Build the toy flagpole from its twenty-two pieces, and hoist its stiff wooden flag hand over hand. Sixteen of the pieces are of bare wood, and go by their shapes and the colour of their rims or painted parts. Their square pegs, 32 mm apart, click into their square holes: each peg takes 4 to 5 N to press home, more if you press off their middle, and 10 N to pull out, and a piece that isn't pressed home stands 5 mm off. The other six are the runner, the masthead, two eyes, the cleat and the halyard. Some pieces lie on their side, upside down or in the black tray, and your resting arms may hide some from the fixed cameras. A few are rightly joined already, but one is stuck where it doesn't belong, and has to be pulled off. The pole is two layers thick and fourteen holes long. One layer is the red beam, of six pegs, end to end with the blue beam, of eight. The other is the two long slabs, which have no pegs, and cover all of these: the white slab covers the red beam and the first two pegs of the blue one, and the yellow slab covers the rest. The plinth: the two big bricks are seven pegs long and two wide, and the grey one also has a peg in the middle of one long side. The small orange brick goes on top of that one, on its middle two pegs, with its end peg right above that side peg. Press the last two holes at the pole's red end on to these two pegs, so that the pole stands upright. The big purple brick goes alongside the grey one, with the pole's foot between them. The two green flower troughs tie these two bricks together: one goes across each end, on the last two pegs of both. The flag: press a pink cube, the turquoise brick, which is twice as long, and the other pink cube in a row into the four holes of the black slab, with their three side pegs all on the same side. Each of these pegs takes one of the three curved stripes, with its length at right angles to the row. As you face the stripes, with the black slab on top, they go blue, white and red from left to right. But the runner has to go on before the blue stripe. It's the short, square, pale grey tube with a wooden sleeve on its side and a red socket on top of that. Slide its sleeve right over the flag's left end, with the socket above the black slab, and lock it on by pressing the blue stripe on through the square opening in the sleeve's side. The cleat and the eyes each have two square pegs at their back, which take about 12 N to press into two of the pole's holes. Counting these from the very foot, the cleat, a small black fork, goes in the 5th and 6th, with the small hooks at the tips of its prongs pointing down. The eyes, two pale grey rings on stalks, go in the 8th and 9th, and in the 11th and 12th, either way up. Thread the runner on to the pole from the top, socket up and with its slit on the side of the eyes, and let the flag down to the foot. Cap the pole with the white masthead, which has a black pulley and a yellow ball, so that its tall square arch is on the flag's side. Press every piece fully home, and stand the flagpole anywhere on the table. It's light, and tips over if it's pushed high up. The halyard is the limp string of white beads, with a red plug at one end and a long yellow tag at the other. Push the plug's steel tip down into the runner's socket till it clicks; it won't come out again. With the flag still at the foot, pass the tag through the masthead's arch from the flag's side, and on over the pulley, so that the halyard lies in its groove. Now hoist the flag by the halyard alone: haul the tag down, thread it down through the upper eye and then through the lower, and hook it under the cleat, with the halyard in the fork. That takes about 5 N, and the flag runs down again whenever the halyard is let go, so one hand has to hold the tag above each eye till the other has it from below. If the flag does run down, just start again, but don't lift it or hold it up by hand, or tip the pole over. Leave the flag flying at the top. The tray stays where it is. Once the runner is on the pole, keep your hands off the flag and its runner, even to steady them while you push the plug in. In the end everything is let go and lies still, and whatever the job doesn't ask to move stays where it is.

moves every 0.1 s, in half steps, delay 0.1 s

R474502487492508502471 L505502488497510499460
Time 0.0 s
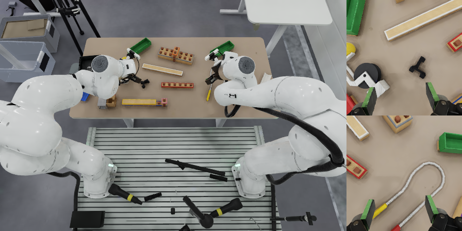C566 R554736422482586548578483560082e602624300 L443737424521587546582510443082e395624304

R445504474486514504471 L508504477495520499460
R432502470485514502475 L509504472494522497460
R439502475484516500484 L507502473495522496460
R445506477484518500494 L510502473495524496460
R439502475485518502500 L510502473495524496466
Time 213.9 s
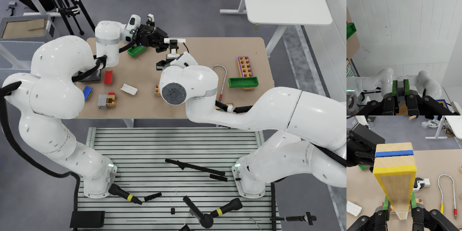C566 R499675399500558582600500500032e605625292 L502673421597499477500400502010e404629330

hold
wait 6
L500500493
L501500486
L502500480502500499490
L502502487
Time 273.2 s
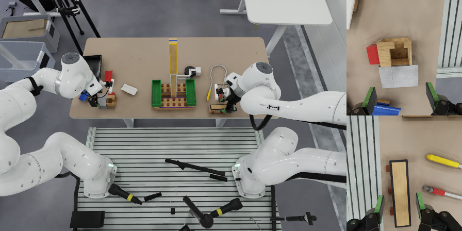C566 R566749379475597500497499600054e645638290 L397748392502600500500500400082e369630287

R497514502
R495518503
R495516503
R498508504500500500460
R498504501500500500460e507502508
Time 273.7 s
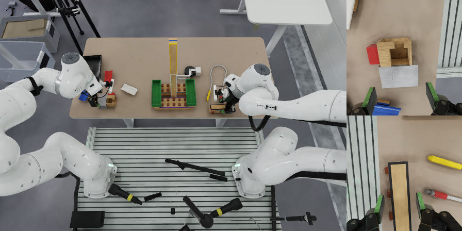C566 R566752380475597500497499600052e644637292 L397748392502600500500500400082e369630287

R498502501500500500460e508504507
R498500501498500501460
R500500500498500501468
R501500502500500500469
R500500500500500500469
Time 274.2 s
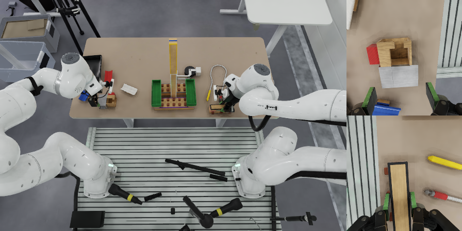C566 R565752380474597500497499600032e645637293 L397748392502600500500500400082e370630287

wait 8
L498522501
L499540503
L500542504
L502530503502502499500
L499522503
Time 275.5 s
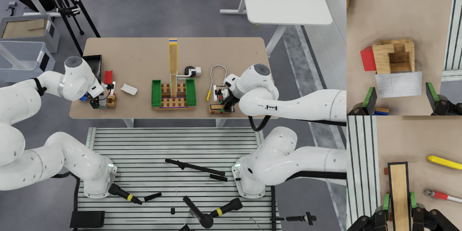C566 R565752380474597500497499600032e645637293 L396754392501600499499499400082e372628292

L500524500
L501520502
L503510501
L501510502
L503512501
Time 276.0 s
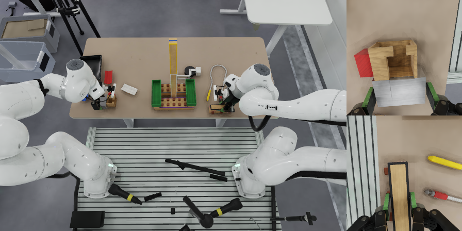C566 R565752380474597500497499600032e645637293 L396758393501600500499500400082e374627296

L503516501
L502516499
L500508500499500498460
L500502500499500498460
L503498501502500499460
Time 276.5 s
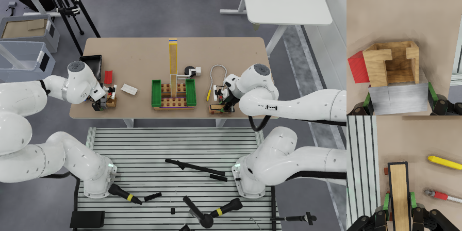C566 R565752380474597500497499600032e645637293 L396761393501600499499499400076e375626299

L502500499502500499460
L502500499502500499460
L502500499500498500460
hold
hold
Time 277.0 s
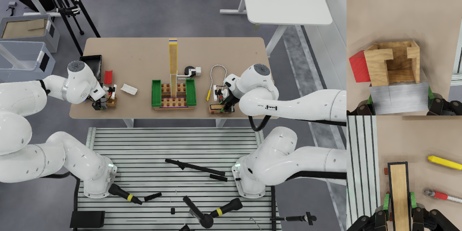C566 R565752380474597500497499600032e645637293 L396761393502600500499500400072e375627299

hold
hold
hold
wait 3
R501454502 L506460510499504498490
R502406503498500501490 L513420522500508500490
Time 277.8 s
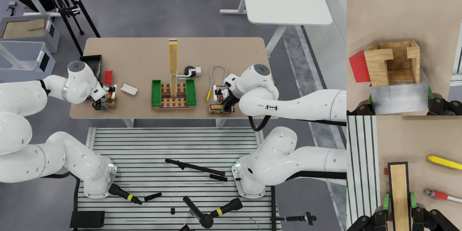C566 R565751380475597500497499600032e645638292 L396761393502600500499500400072e375627299

R505404504497502502490 L518426531500510500490
R507446500 L517468525500510500490
R500482500498502501490 L517500525499508498490
R498478501 L512492525500506500490
R503476501 L507486519
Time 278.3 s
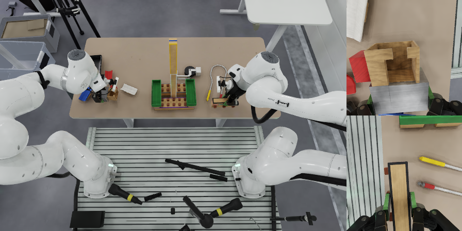C566 R566735381473596499499501600032e651643286 L401750400502600500491500400072e373627297

R502480499498500501490 L505492513499504498490
R500486500 L505494513
R501486502498502501490 L505494513500504500490
R500484500 L507494512
R499484498 L507492512500504500490
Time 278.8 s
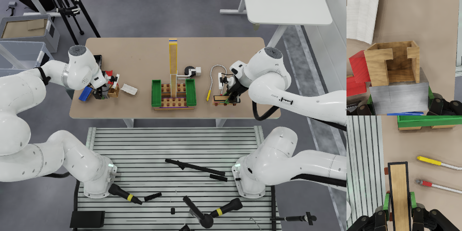C566 R567730381473596498499502600032e652644285 L402748403502600500487500401072e374627300

R499490498 L503494510
L499496503
hold
hold
hold
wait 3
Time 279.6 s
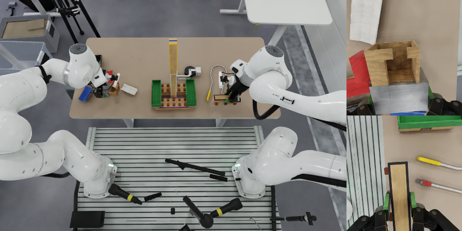C566 R566729381472596498500502600032e651644285 L403747404502600500486500401072e375626301

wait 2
R503498501e495498496
R505490501e480490482
R507484500503500501490e457480462
R509480499e431470450
R509484499503500498490e412466445
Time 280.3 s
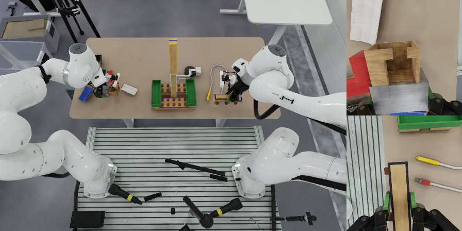C566 R567726381472596499500501600032e646642280 L403747404502600500486500401072e375626301

R504490500e400466452
R499500498e395468462
R495508499497500499490e395472475
R494516501e402476487
R492518502497498502490e416482498
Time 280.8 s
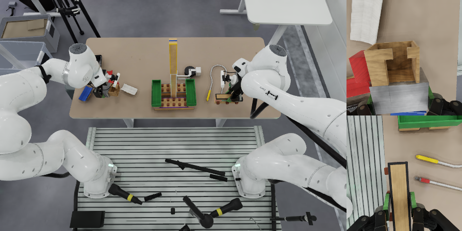C566 R568726381473596499500500600032e623634270 L403747404502600500486500401072e375626301

R493514504e437488502
R497508502e463494503
Re487498501
hold
hold
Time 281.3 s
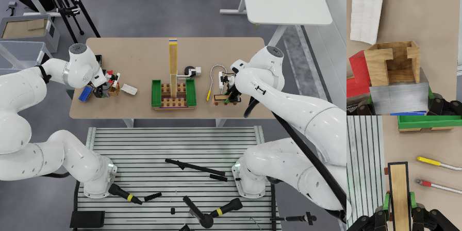C566 R567729381472596498499502600032e610632270 L403747404502600500486500401072e375626301

hold
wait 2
R492472509493504504490 L514490524500508500490
R486446520489508509490 L526478549500514500490
R483432531486510513490 L534472563498516501490
R477458532484512512490 L533476562497516502490
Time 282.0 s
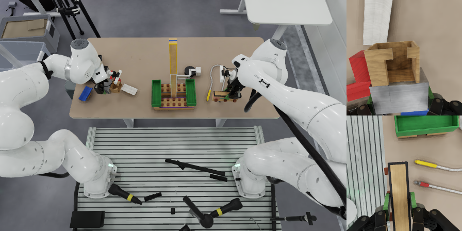C566 R565721384467594495503506600032e610631273 L406744410502600500478501402072e377626305

R468480532482512513490 L531476558500516500490
R464486537482512513490 L529474557500518500490
R464488537483512515490 L530474556498518501490
R463492535483512515490 L532474560497516499490
R460500535482512513490 L533476562500516500490
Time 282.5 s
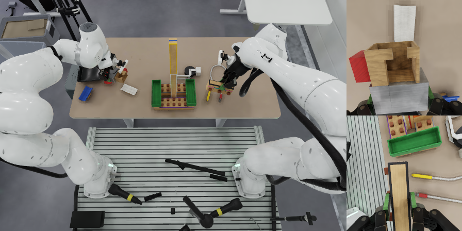C566 R557715392455588485512523597032e608626288 L415737425501600500462500407072e388625316

R459502538481510511490 L531476558500516500490
R459500538481510511490 L530476556498516501490
R461498536481512511490 L530474559497518499490
R461500536481512511490 L532476560498518501490
R460500535479510512490 L532476560500516500490
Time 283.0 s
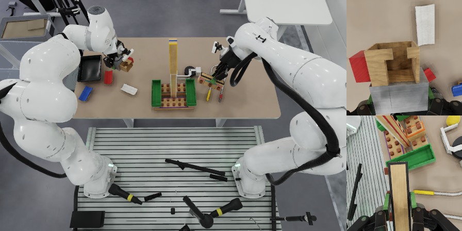C566 R546716401443579476519540589032e604625305 L423730440501600499448500415072e402627326

R461502536479508512490 L531476558500516500490
R462502538479508512490 L531476558499516498490
R461500536479510512490 L531476558497516499490
R461498536480510509490 L534476559498518501490
R455500542477510511490 L547480537498516501490
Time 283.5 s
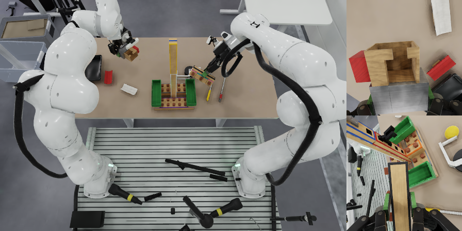C566 R535716411432566468521560577032e599627323 L432722456500600499433500425072e414633336

R448500549471510514490 L560482516499512498490
R466504536480506509490 L543490503499508498490
R467504535480506509490 L511498503
R457492537474508511490 L495508503
R463500535480506509490 L499506503
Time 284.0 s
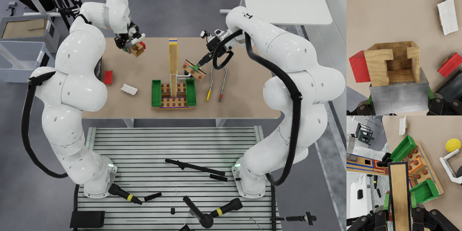C566 R526715420424552461520576562032e595632337 L440719458501600499429500430072e418635340

R463510540479504508490 L504504502
R458496539472506512490 L504504502
R466496536478504510490 L502504503
R465508539477504509490 L502504503
R455498538471506510490 L502504503
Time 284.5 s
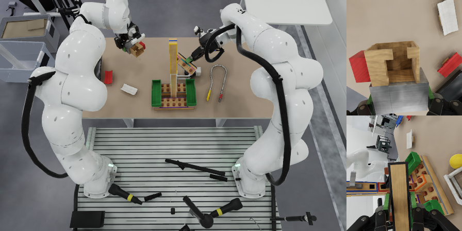C566 R516716429418536456515588544032e591642353 L440719458501600499429500430072e418635340

R463494535479502508490
R462508534479500508490
R452496533473504509490
R454496532477502509490
R450506522481500507490
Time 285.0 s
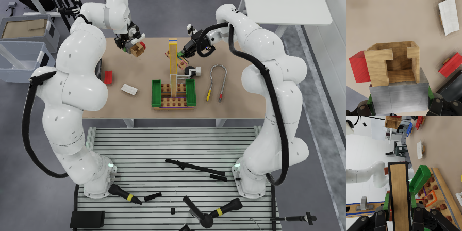C566 R504715437415520452509597523032e588653364 L440719458501600499429500430072e418636340

R442496515479500508490
R431496517479502508490
R430504503482500506490
R433500493488500503490
R435496487489502502490
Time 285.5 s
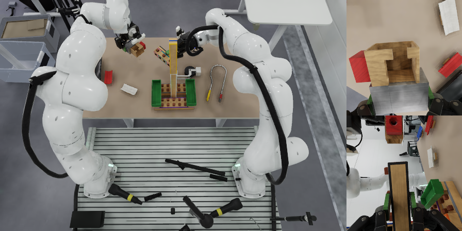C566 R488715439414506449503600507032e584664371 L440719458501600499429500430072e418636340

R455498494494502501490
R468504493495502503490
R473502493
R467500491496500500490
R470502492
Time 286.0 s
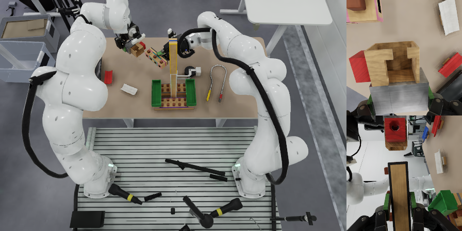C566 R477714436414502450501600502032e580665370 L440719458501600499429500430072e418636340

R479502496
R485504497
R485502497497502502490
R485502497
R485504497
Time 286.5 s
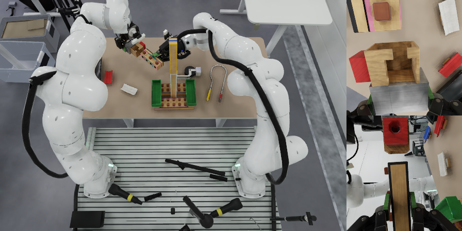C566 R472714434414501449501600501032e578665370 L440719458501600499429500430072e418636340

R485504497
R490502499
R496502500
hold
hold
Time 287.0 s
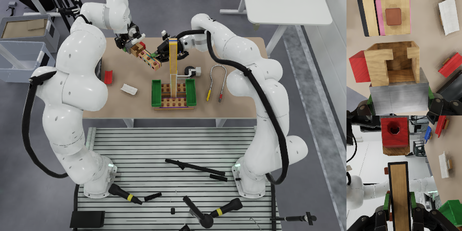C566 R470714434414501450501600501032e577666369 L440719458501600499429500430072e418636340

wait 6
L505500497
L511502496
L514502496502500499490
L506500499
hold
hold
hold
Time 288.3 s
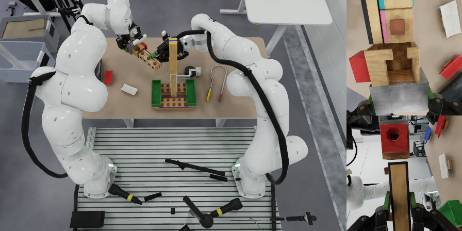C566 R470714434413501450501600500032e577666370 L442720457502600499429501430072e418635340

L505502497
L509502492
L510502494
L506502499
L501504497
L499504494
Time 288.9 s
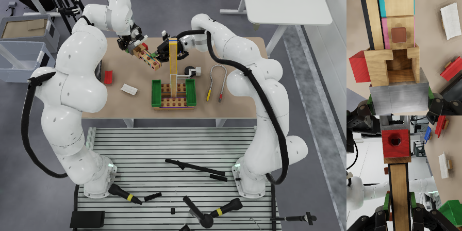C566 R470714434413501450501600500032e577666370 L443720456501600499429500430072e418635339

L497500495
L497494495
L501494497
L504494500
L505496501
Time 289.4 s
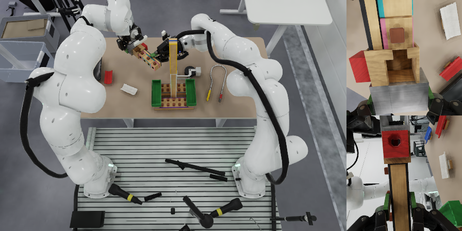C566 R470714434414501450501600501032e577666370 L443720456502600500429501430072e417635338

L506500503
L505504501
L504506502
L507504496
L511502491
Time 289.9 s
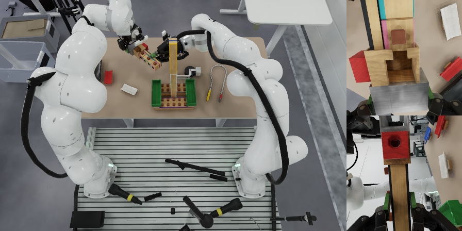C566 R470714434413501450501600500032e577666370 L444720456501600499429500430072e418635339

L515500486
L517500485
L515500486
L514500487
L515500486
